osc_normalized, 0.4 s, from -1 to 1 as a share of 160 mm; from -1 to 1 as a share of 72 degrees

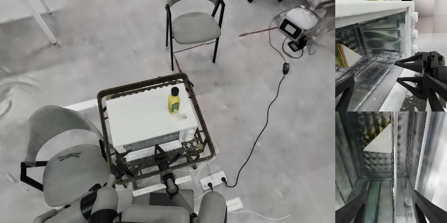R 362 47 126, 91 41 1, 0 2 -100, 55. L 281 146 205, 72 -69 0, -69 -71 -14, 89. Camera 61 -28 1296, 41 2 -91, 7 -100 0

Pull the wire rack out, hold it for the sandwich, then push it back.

[0.004, 0.003, -0.001, -0.002, -0.002, 0.001, -0.20, 0.000, 0.000, 0.000, 0.000, 0.000, 0.000, -0.99]
